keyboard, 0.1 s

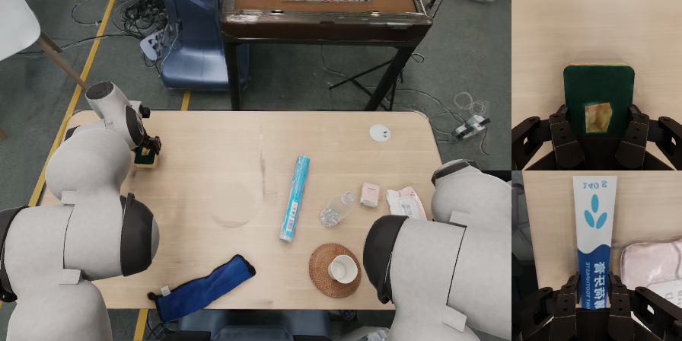R 594 868 192, 0 100 0, -100 0 2, 29. L -388 872 458, 0 100 0, 100 0 -2, 56. Camera 891, 0 91 40, 100 0 0

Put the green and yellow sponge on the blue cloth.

R> a1 x18 L> a1 s2 x8
